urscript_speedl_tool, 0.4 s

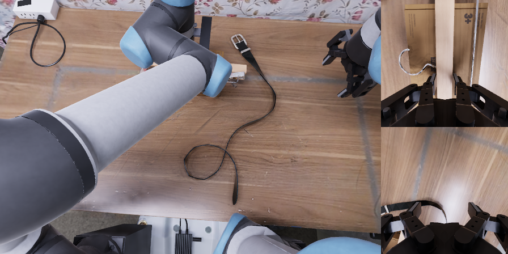R 357 539 305, 0 100 0, 24 0 -97, 85. L -27 656 430, 1 100 7, -10 7 -99, 28. Camera 748, 0 95 31, 100 0 0

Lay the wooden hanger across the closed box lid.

speedl(in_tool([0.000, 0.000, 0.000, 0.00, 0.00, 0.00]), a=5) # right
rq_move(1) # right
speedl(in_tool([0.001, 0.001, 0.001, 0.00, 0.00, 0.00]), a=5) # left
rq_move(255) # left
